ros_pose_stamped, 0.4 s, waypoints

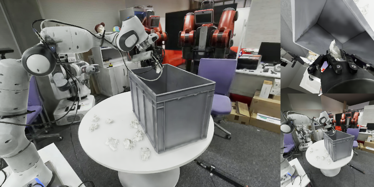R 778 -213 508, 52 -14 -84, -13 96 -24, 41. Camera 57 -757 742, 64 65 -41, 68 -73 -7
pose: {position: {x: 0.7776, y: -0.2130, z: 0.5082}, orientation: {x: -0.093, y: 0.956, z: -0.099, w: 0.261}}
gripper: {position: 0.0410}

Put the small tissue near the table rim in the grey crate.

pose: {position: {x: 0.7708, y: -0.2076, z: 0.5076}, orientation: {x: -0.092, y: 0.956, z: -0.098, w: 0.259}}
gripper: {position: 0.0866}
